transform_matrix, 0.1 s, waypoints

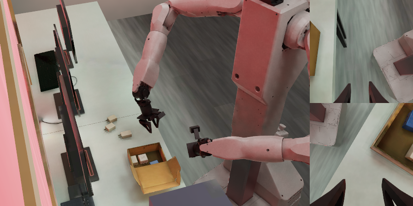R 429 -306 105, -7 40 -91, 99 16 0, 49. L 387 -53 132, -28 -60 -75, -91 41 1, 23. Base. Head -44 60. Camera 1360 851 1548, -48 -59 -65, -78 63 0
right matrix: -0.145 0.987 -0.068 0.429 0.902 0.160 0.401 -0.306 0.407 -0.003 -0.913 0.105; gripper: 0.049
left matrix: -0.307 -0.910 -0.278 0.387 -0.685 0.414 -0.599 -0.053 0.661 0.007 -0.751 0.132; gripper: 0.023
base: 0.000 0.000 0.000
head: -0.765 1.040

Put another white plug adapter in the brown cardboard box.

right matrix: -0.234 0.968 -0.089 0.432 0.892 0.250 0.377 -0.334 0.387 0.009 -0.922 0.115
left matrix: -0.307 -0.910 -0.278 0.387 -0.688 0.414 -0.596 -0.052 0.658 0.008 -0.753 0.131; gripper: 0.024
head: -0.757 1.040
